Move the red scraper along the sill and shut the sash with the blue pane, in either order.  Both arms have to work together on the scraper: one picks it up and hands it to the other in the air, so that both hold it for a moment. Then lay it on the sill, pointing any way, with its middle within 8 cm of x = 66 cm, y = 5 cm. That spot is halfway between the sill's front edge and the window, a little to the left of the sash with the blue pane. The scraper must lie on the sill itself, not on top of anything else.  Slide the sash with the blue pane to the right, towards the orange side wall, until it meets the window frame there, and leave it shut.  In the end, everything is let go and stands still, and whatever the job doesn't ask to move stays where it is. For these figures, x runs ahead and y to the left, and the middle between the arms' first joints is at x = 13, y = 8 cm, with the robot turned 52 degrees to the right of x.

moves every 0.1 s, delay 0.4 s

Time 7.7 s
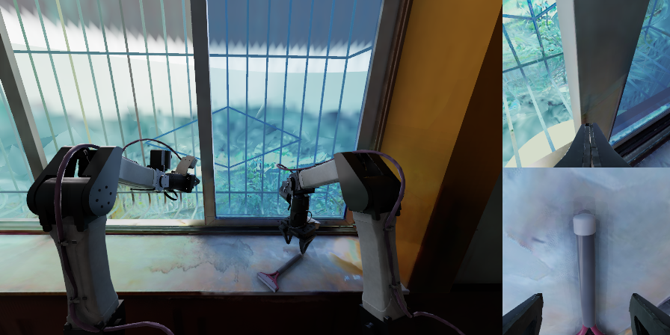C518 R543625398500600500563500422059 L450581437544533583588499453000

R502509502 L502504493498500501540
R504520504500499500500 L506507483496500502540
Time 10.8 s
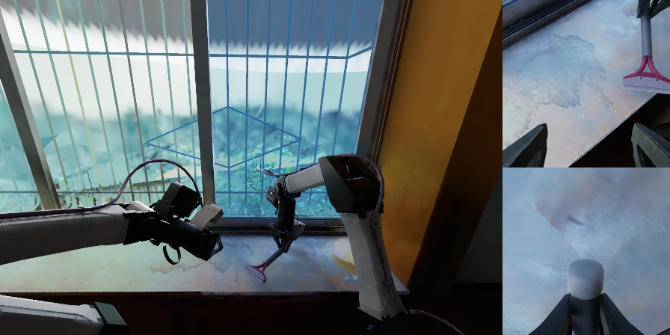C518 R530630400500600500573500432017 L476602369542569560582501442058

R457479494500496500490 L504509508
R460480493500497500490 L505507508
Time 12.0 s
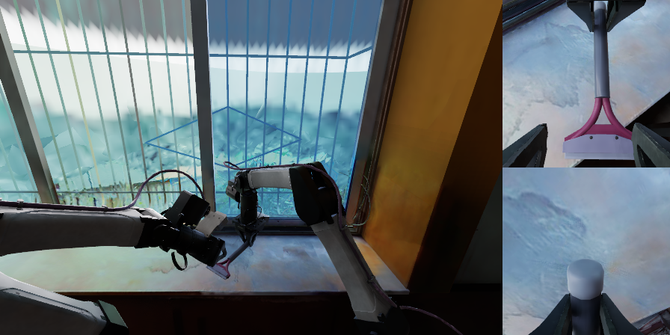C518 R500624400500600499582499442017 L478609372539571559583501445058

R487486495 L499502499
R489486495 L498502500
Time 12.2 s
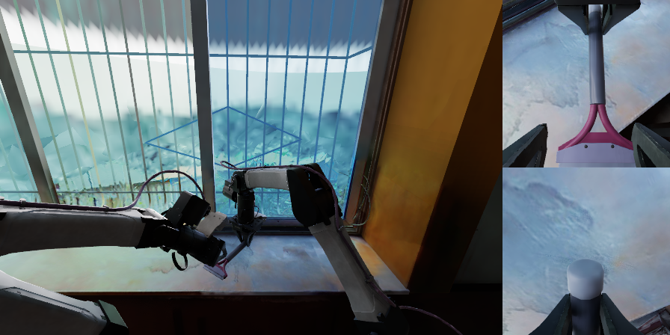C518 R498623399501600499582499443017 L478609372539571559583501445058

R492487496 L498502500
R494487496 L499502499
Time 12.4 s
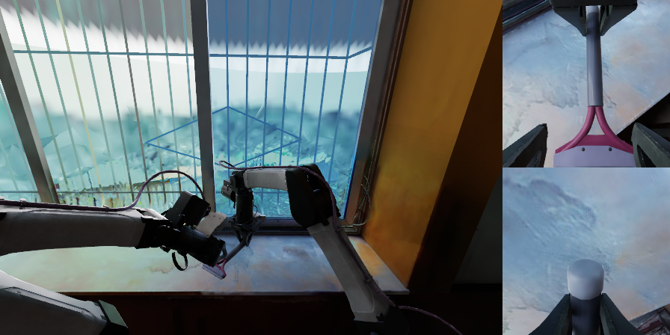C518 R497623399501600499582499443017 L478609372539571559583501445058

R494488496
R494488496
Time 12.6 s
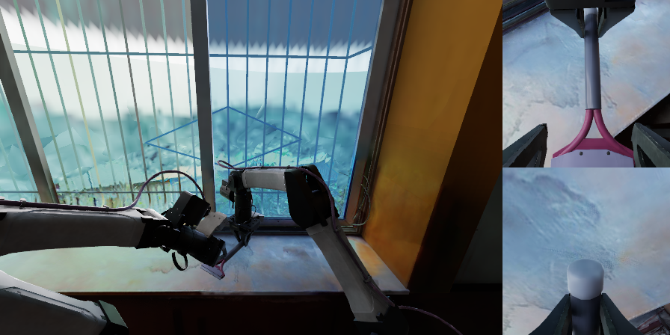C518 R496623399501600499583499444017 L478609373539571560584501445058

R495489497
R497492497
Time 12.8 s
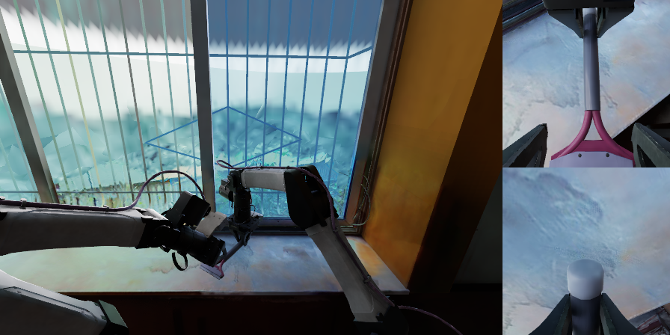C518 R496623399501600499583499444017 L478609373538571560584501445058

R499494498
R500495500
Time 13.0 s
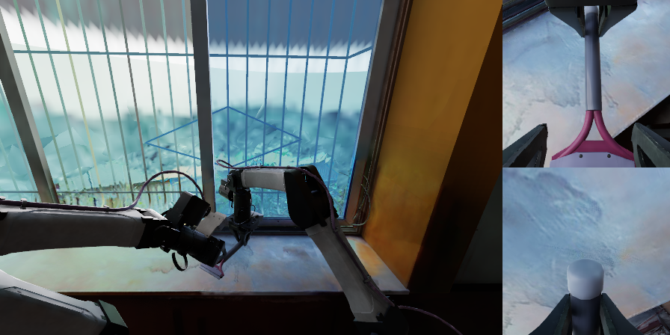C518 R495622399501600499583499444017 L478609373538571560584501446058

R499495501
R499495501
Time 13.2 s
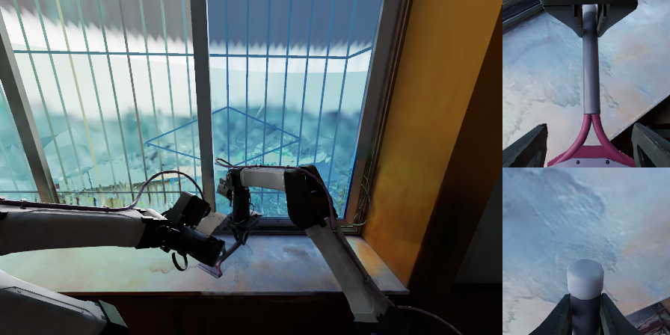C518 R495621398501600499583499444017 L478609373538571560584501446058

R499495501
R499496501
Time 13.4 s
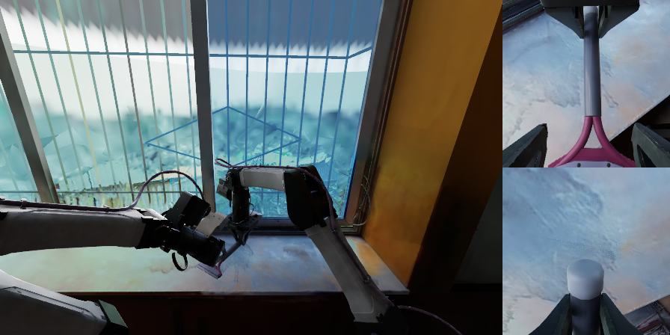C518 R495621398501600499583499444017 L478609373538571560584501446058

R499496501
R499496501
R499496501
R499496501
R499496501
R499497501
R500497501
hold
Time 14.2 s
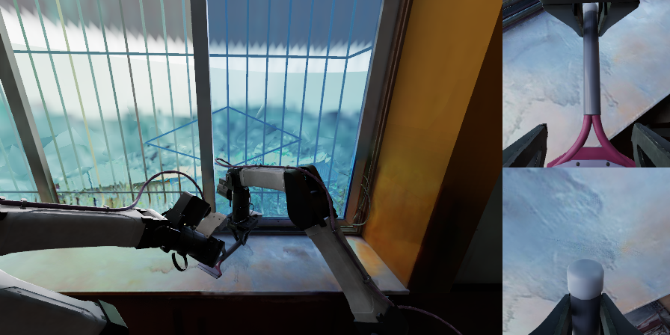C518 R495621398501600499582499443017 L478610372538571559584501446058

hold
hold
hold
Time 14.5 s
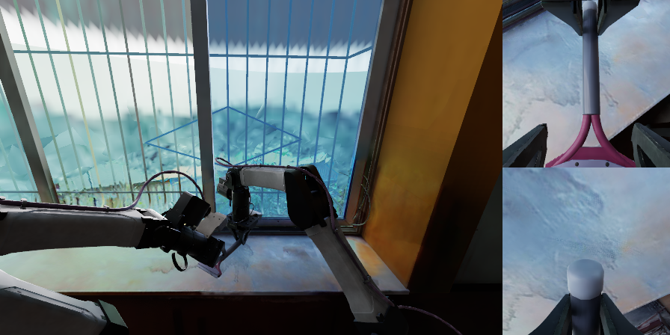C518 R495620398500600500582499443017 L478610372538571559584501446058

hold
L502502503
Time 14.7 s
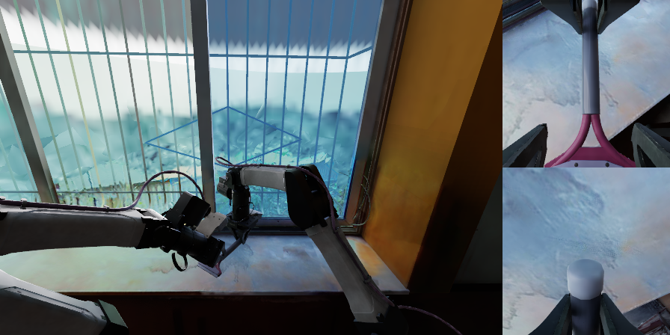C518 R495620398500600500582500443017 L478610372538571559584501446058

L504505505
L509511512
L513514518
L517515522
L518513525503500497500
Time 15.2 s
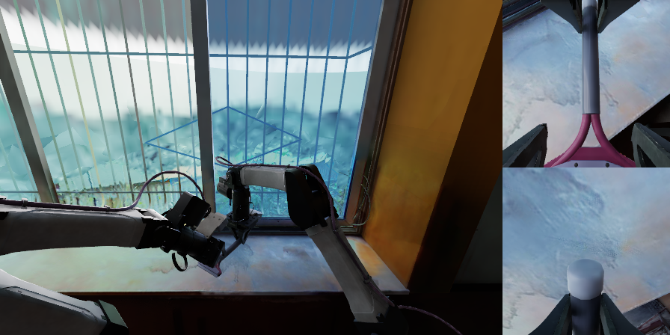C518 R495620398500600500582500443017 L478611372537572558584501446058

L517506523505500496500
L515500520505500496500
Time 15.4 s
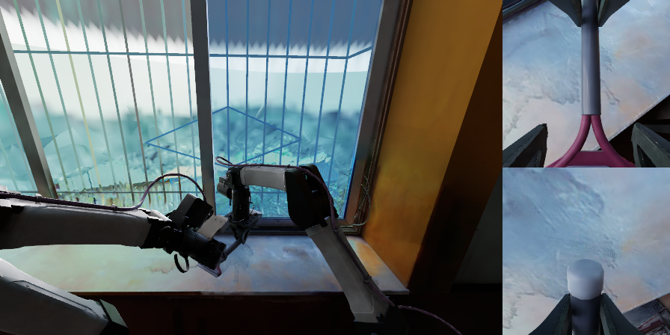C518 R495620398500600500582500443017 L478614373536574557584501446058

R499501498 L511493515505501496500
R499501498 L508491511504500496500
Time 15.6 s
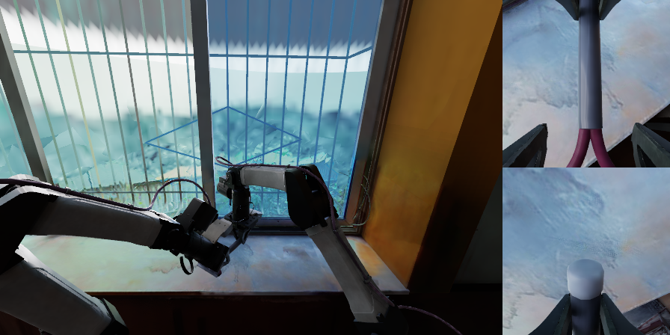C518 R495620398500600500582500443017 L480618375535575556584502446058

R499501498 L507490509504501497500
L507490508504501497500
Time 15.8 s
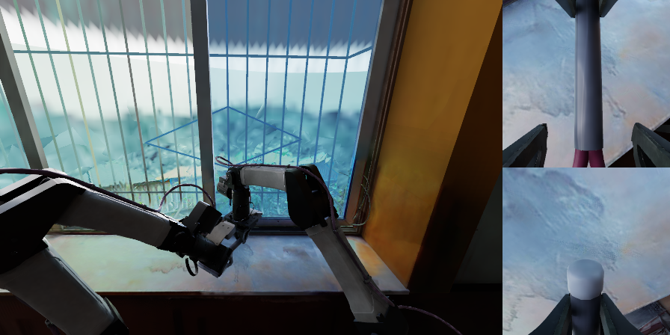C518 R495620399501600501582500443017 L482621378535575556584502446058

L506491507503501497460
L505491507503500497460
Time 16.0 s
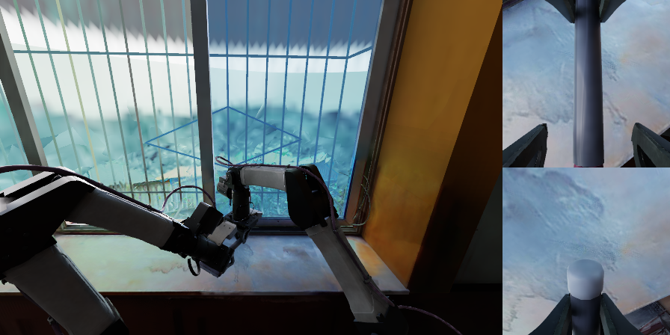C518 R495620398501600501582500443017 L483622379535574557584502446058

L505493505502501498460
L503497501500501499481
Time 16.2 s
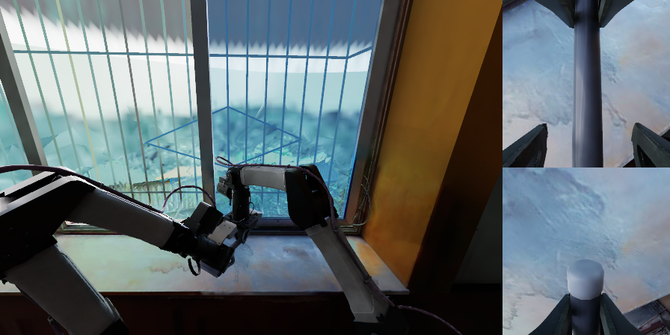C518 R495620398500600500582500443017 L483622379536574557584501446058

L502498501500501499484
L502498501500501499484
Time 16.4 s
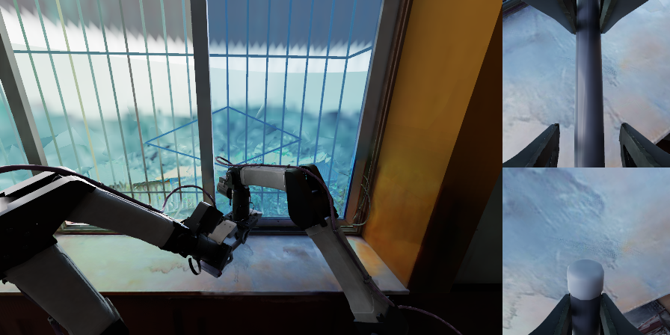C518 R495620398500600500583500444017 L484620381537572559584502446019

L502498501500501499484
L502498501
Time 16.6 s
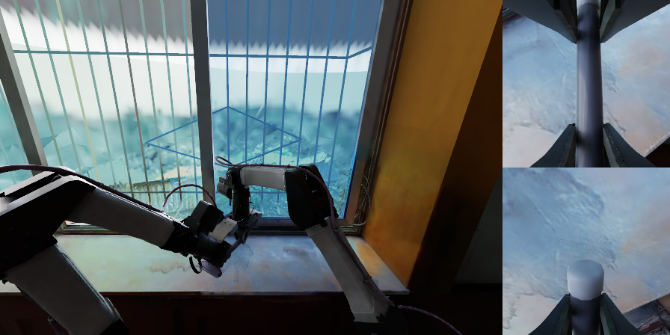C518 R495620398500600500583500444017 L484620381537572559584501446017

L502498500
R499500500500500500540 L502498500
R499500500500500500540 L501498500
R499497500500500500540 L501498501
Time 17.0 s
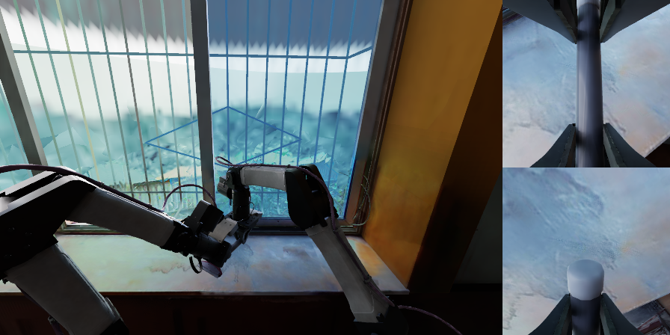C518 R495620398501600500583500444017 L484620381537572559584501446017

R500494500500500499536 L499499502
R500484501500499499530 L495501499
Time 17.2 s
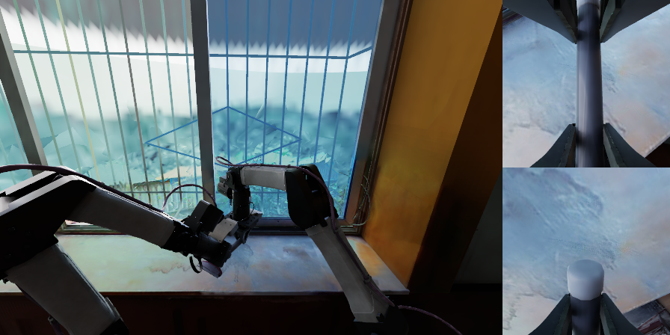C518 R495620398500600500583500444021 L484620381537572559584501446017

R500475500500499499513 L491505495
R507476497 L479509492
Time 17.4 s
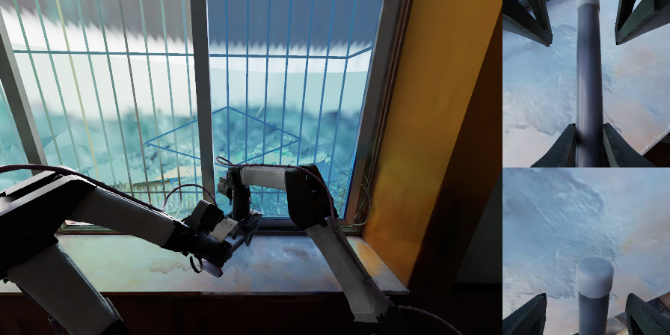C518 R495620398500600499582500443060 L485620380539572558583500444017

R515484493497499496500 L467514489
R528488488495499495500 L459511495
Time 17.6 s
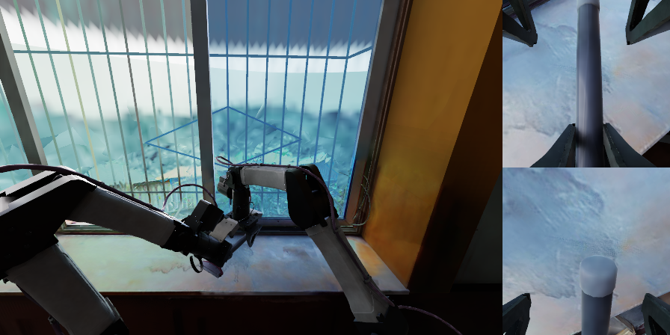C518 R494618399499600500582501443089 L485620380539572558583500444017

R535482489497499496500 L459507501
R541475489498499498500 L462504505503502500490
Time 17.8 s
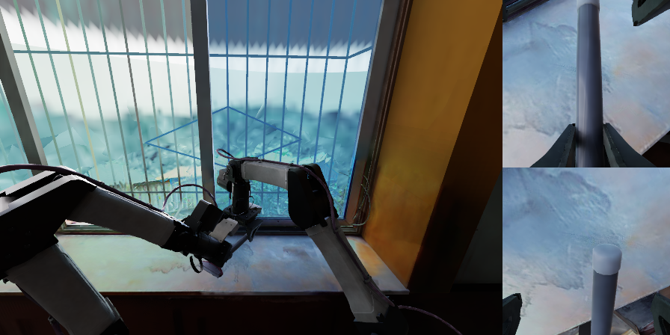C518 R493611400496600504582505443089 L484621380539572557583500444017

R543473492 L463505505502504500490
R542476493499498498500 L465506503502505500490
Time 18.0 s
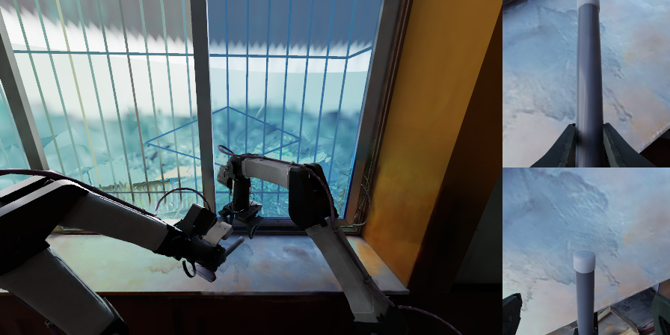C518 R495611398498600501582502443089 L476624378536573558585500447017

R539481492498497497500 L465507502502506500490
R532489492497496497500 L466508499501507500490
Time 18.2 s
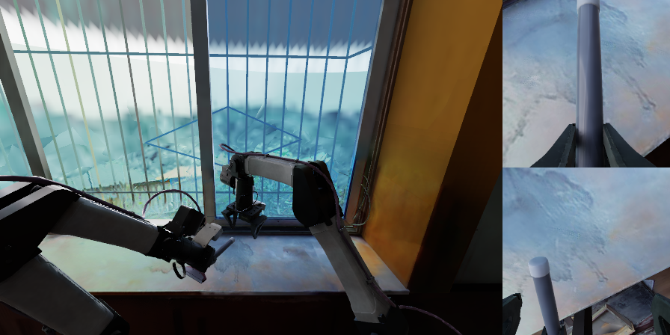C518 R500607396499600501582502442089 L469624381535573559586500449017

R526493492497496497500 L467509499501507500490
R517499494497496497500 L468511498500507500490
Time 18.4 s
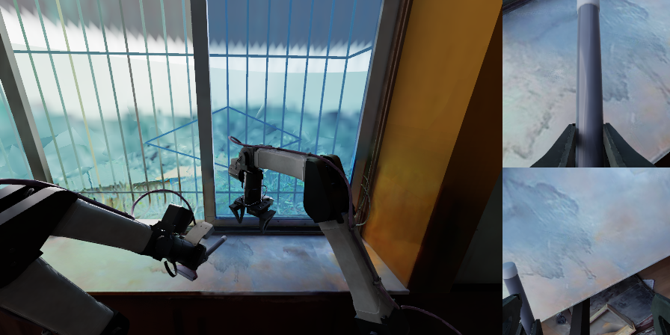C518 R505602396497600502581503441089 L464624382534572560587500450017

R511502496497497497500 L469512497499507499490
R507504497497497497500 L470510499499507499490
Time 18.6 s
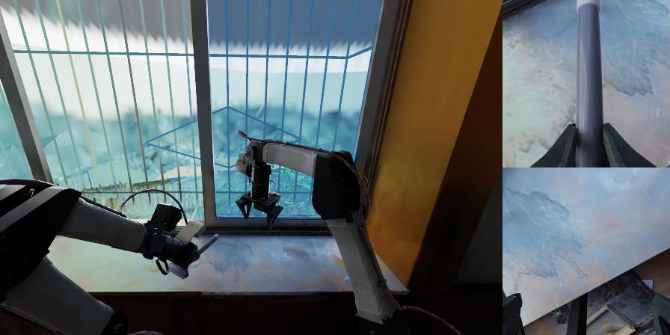C518 R511598395497600503581504441089 L455624385534571561587501451017

R507504497497497497500 L470506502500508499490
R506504498497498497500 L470504505501508499490
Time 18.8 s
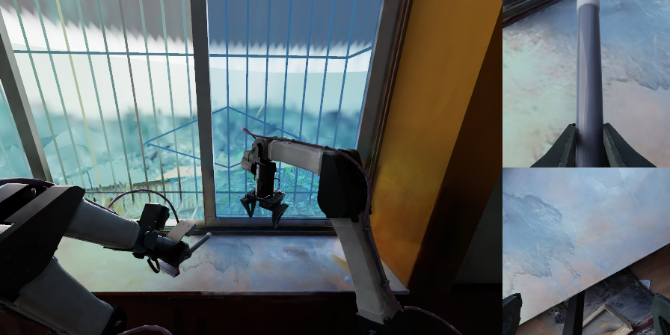C518 R513596394497600502581504442089 L449625386534571562587502451017

R506504498497498497500 L470504504501508498490
R505504499498498498500 L471505502501507498490
